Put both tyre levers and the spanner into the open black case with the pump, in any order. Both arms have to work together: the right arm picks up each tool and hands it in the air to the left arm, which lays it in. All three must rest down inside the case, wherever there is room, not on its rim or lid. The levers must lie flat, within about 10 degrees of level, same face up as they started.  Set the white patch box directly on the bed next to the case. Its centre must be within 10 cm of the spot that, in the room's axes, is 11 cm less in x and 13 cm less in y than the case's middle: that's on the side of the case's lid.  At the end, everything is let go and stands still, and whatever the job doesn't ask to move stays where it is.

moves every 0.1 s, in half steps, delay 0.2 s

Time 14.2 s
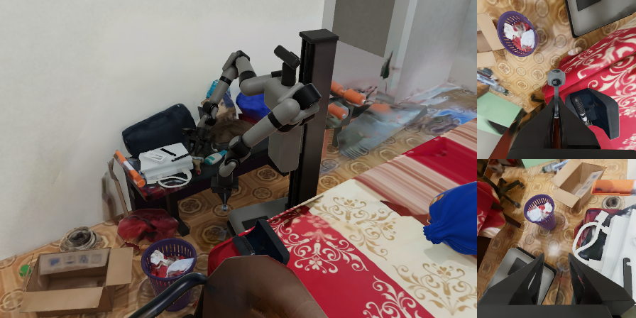C535 R440805699465574443429518568041e501706764 L488770559502600497600498501006e556665574

R464534646511520523500 L576482383499484478495
R467540637507512515500 L578494379500486481495
R472550630504506506500 L578504379500488483495
R481562589 L579514382501490485495
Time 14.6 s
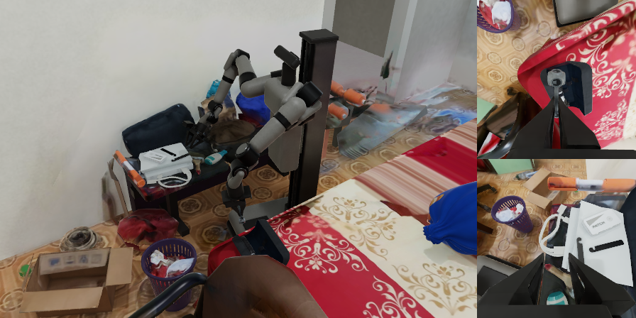C535 R431812728445570455438502579041e502705764 L503764535519598497597482514006e557665574

R484566550 L580518386503490486495e514572456
R499556515 L562540416502492490495e512574460
R509546510 L541562451502496494495
R505526504 L520558486
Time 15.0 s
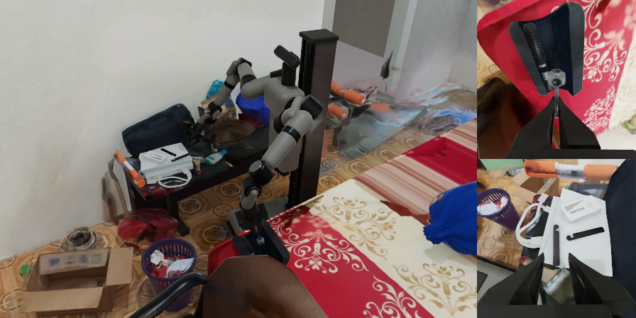C535 R427822743442569456439500580041e504717766 L517765510528596498594473522006e557675568

R497514503 L516542491
R499508504 L503522497
R500504506 L497512497
R500502506 L499506496
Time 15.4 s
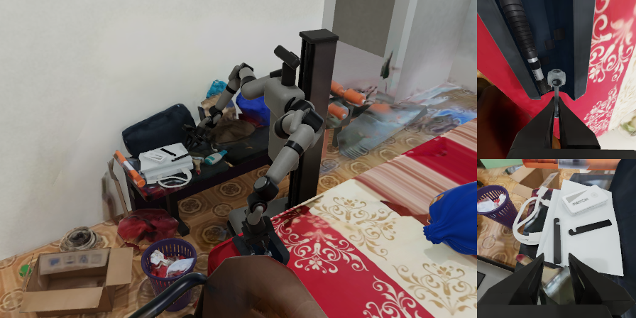C535 R428827744443569456440501580041e506723766 L522775507531595500593470522006e558683564

R500502506 L503506497
R500502506 L501502496
R500502506 L501500496
R501502504
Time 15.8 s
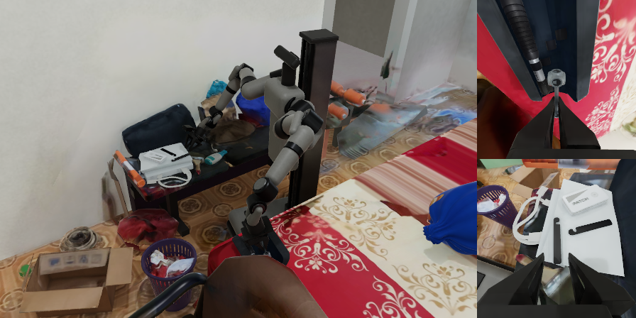C535 R428828744443569456440501580041e507723766 L522776507531595500593470521006e558684564

hold
Re493496495
Re493496495
R493492495
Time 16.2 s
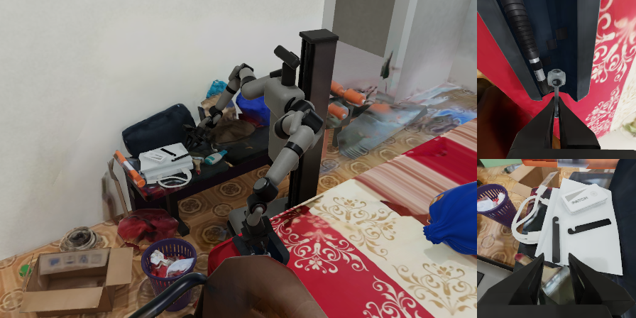C535 R428828745443570457440501580041e507723766 L522776507530595500593470522006e558684563

R488488493
hold
R503502497
hold
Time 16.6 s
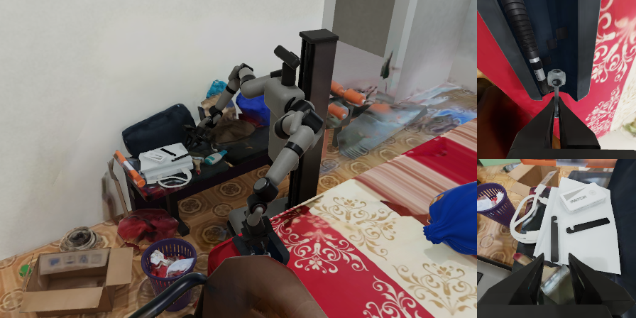C535 R427828745443570457440500580041e506723765 L522776507530595499593471522006e558684563

hold
hold
hold
hold
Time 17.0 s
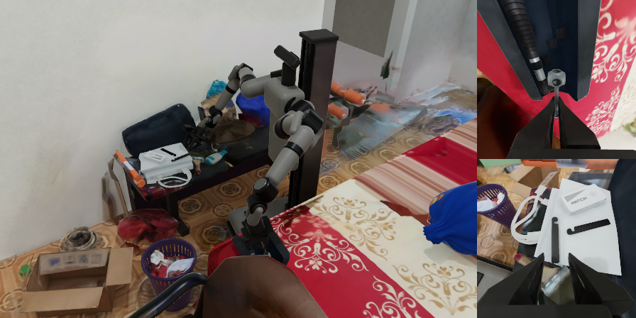C535 R427828745443570457440501580041e506723765 L522776507530595499593471522006e558684563

hold
R499508497 L511516500
R498516495 L522532499502502501495
R495528490498498499500 L535562504
R495536492 L542586507503502499495
R495532496 L531578509
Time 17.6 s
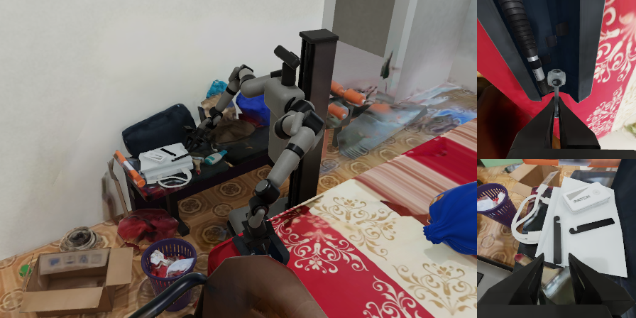C535 R428830743443569456439501579041e506726765 L523779506529596498594472521006e559686563

R501526498 L518558509
R497516501 L502536507
R496514505 L496524505
R499510504 L499520504
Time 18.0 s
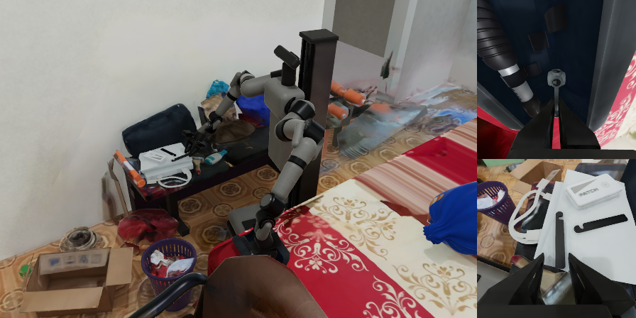C535 R427835742444569454438502579041e508732763 L529793507530595500593471520006e560692561

R499508504 L501518504
R499506504503502499460 L499510502500500500514
R501504504503502499460 L500506500500500500509
R504506506503502497473 L501506503500500500507
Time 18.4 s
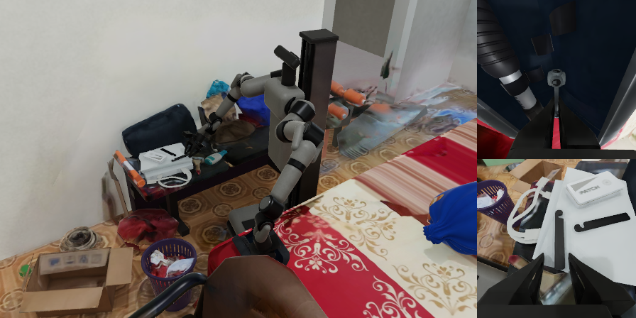C535 R426836742443569454438501579034e508734763 L528796507530595499594471520006e560694561

R504506506501500498485
R502506505501500498485
R505506504501502498485
R505492504 L499484502
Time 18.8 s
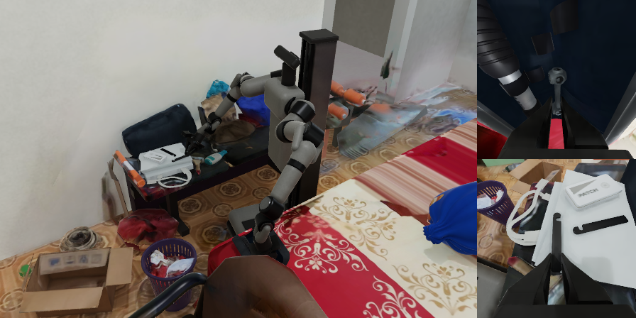C535 R426836742443569454438501579016e508734763 L528796507530596499594471520015e560695561

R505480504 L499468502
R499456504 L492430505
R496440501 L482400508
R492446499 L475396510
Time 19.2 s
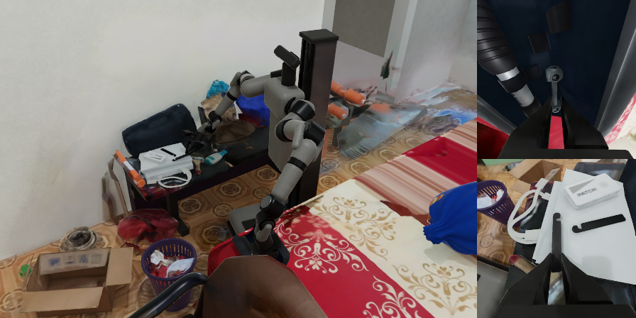C535 R427834743444570455439502579016e508731764 L529793507530595499593471521015e560692561

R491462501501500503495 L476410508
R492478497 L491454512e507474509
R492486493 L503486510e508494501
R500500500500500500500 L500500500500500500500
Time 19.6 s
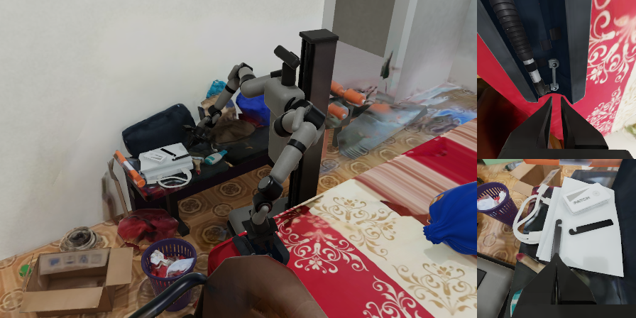C535 R428828743445571456439502579000e506722765 L525776508528596498594473521015e560680565

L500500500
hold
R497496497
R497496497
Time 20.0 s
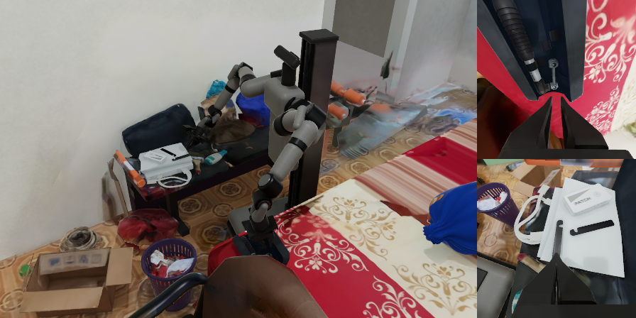C535 R428827743445571456438502579000e505722765 L525775508528596498594473520015e560680565

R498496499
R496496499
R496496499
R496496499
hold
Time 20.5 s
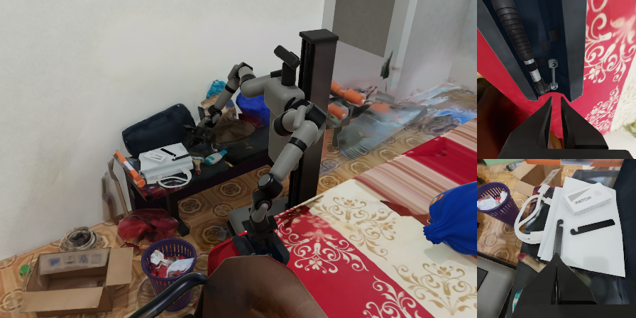C535 R428827743446571456438502579000e505722765 L525775509528596498594473521015e560680565

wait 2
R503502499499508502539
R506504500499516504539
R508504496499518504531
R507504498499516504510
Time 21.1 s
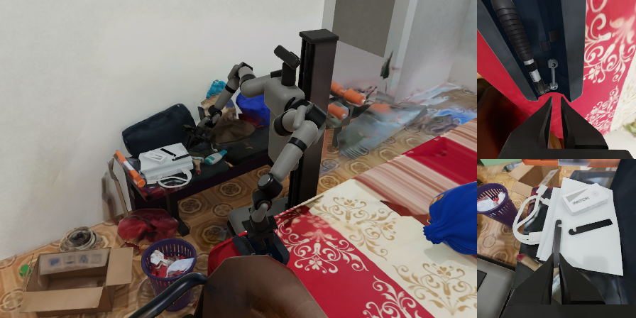C535 R428827743443571458441501581018e505722765 L525775509529596498594472520015e560680565

R506504500499510502500
R506504500
R504502499
hold
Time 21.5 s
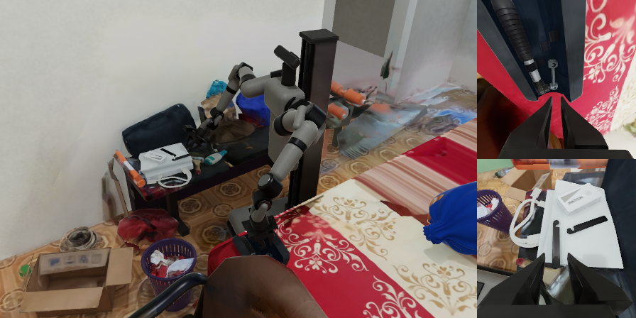C535 R428827743438569462448501585038e506722765 L525775509529596498594472520015e560680565

R504502499
R503502499
hold
hold
hold
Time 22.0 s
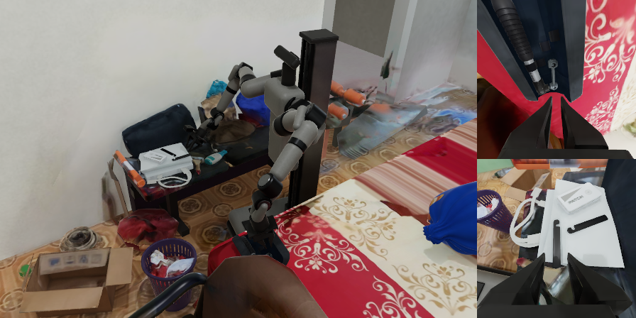C535 R429828743438569462449501586038e506722765 L525775509529596498594472520015e560680565

R500516500
R498532499
R500544500
R499542502
R499528497
R500518500
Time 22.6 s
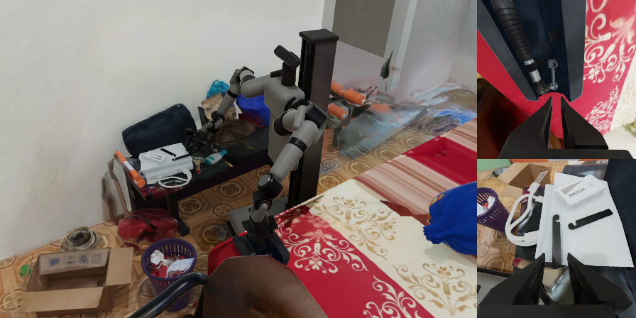C535 R429833743438569463450501586038e507728765 L525775509529596498594472520015e560680565

R499510502
R499508504
R499506504503498499462
R499504504503500497462
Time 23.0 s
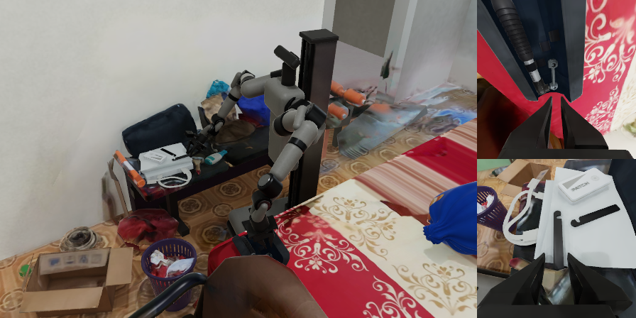C535 R429836742438569463450501586038e509732764 L525775509529596498594472520015e560680565

R502506505503500497476
R499504502501498498485
R499502504501498498485
R503504503501500498485
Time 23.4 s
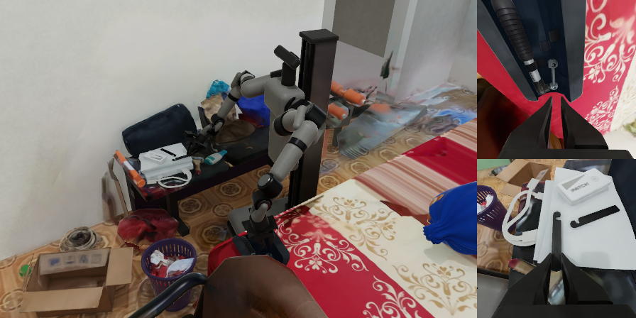C535 R428836742438569463449501586016e509732764 L525775509529596498594472520015e560680565

R503490503
R501478503
R499454502
R497440497
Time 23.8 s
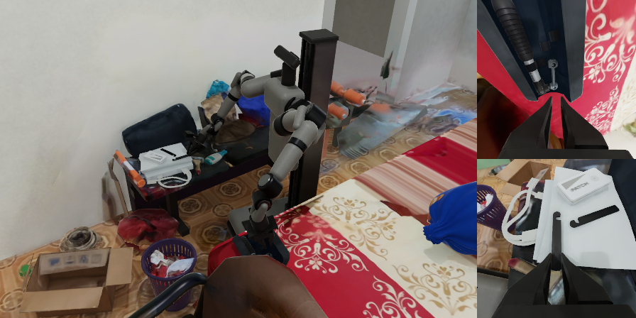C535 R428836743438570463449501586016e508731764 L525775509529596498594472520015e560680565

R494446500
R489458502
R492476499
R496488494
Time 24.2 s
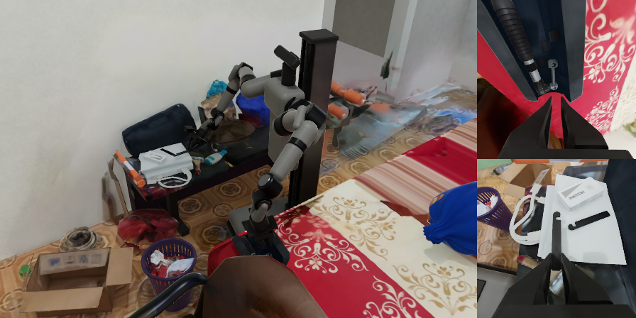C535 R430828744440571463449501586016e506722765 L525775509529596498594472520015e560680565

R494492494
R492492493
R494492494
R493492495
R494494494
R497496497
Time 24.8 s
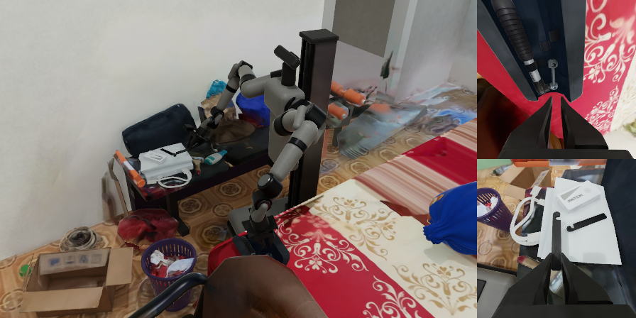C535 R429827744439570463449501586016e505720765 L525775509529596498594472520015e560680565

hold
hold
hold
hold
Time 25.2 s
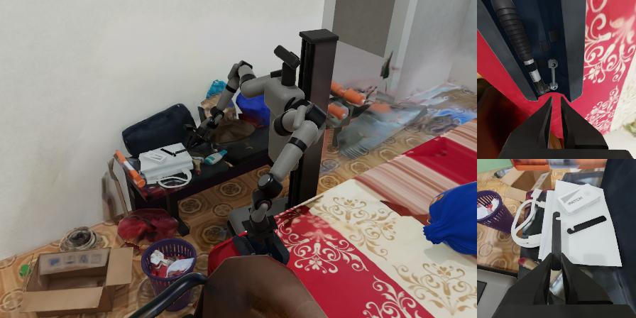C535 R429826743439570463449501586016e505719765 L525775509529596498594472520015e560679565

R504486482500494500490 L489492519
R511472464500486500490 L478484537
R520448427502474501490 L454470573501500503500
R527432403501464503490 L439458593501498504500
R534428383501456503490 L431468615506498506500
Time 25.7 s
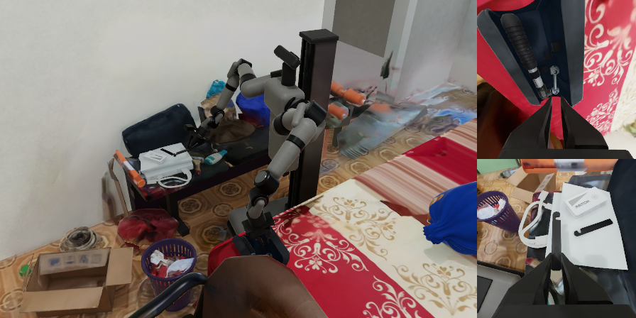C535 R431823737441570459444502583016e504715765 L522774515529596499594472520015e560676567

R535436387502456501490 L434478612507496509500
R539448382503454499490 L438500618514494514506
R541454381503452499490 L440514619517492517506
R544458373500450500490 L437524620518490519509
